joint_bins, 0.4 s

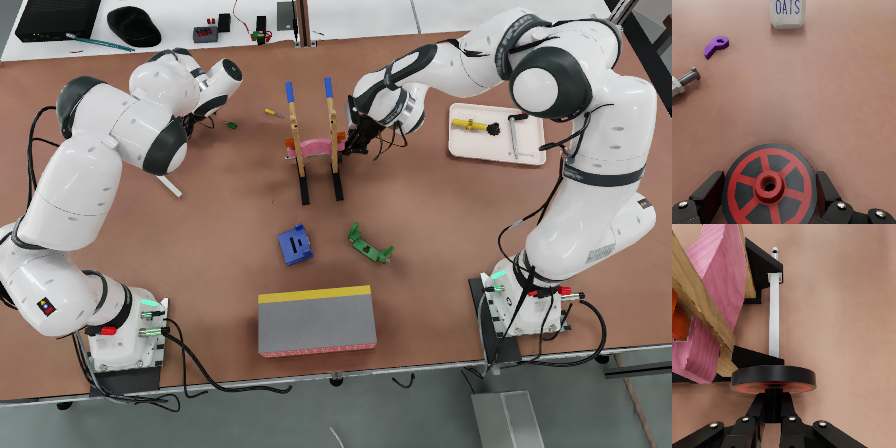R joints 19 30 21 -122 56 161 -109, 455 -97 44, -1 53 -85, 100 6 2, 17. L joints -51 53 34 -98 20 128 -124, 620 450 13, 8 70 -71, 99 -12 0, 76. Camera -264 -18 1050, 42 -2 -91, -8 -100 -1

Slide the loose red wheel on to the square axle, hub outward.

128 128 128 128 128 128 128 0 124 116 132 123 130 122 132 102
